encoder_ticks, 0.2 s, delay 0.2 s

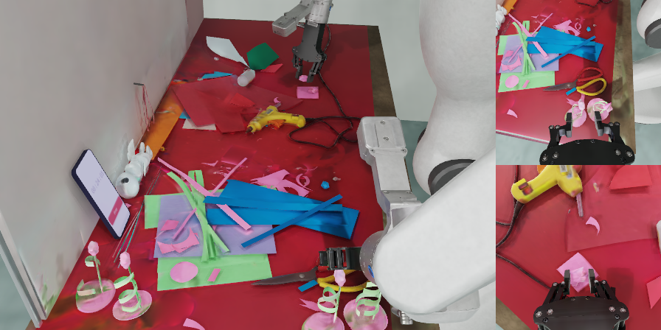R joints 22 93 -59 -106 38 29 35, 282 -408 60, 12 17 -98, 83 -56 1, 28. L joints -14 114 65 -109 -49 -32 -46, 199 339 179, 14 -69 -71, -98 -19 0, 34. Camera 273 820 661, 10 -80 -59, -99 -13 0
2299,3110,1373,839,2475,2377,2448,28,1885,3348,2787,805,1494,1687,1524,34

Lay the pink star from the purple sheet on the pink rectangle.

2289,3084,1364,865,2438,2350,2455,26,1885,3348,2787,805,1494,1687,1524,36
